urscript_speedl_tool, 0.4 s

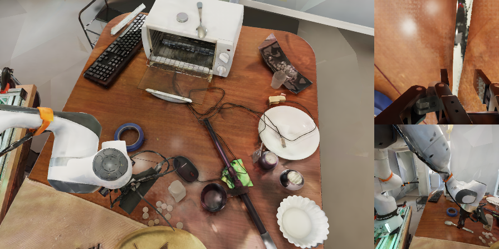R -233 809 201, -21 97 15, -60 0 -80, 34. Camera 836, 0 89 45, 100 0 0

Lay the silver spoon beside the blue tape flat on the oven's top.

speedl(in_tool([-0.001, 0.001, 0.002, 0.00, 0.00, 0.00]), a=5)
rq_move(154)
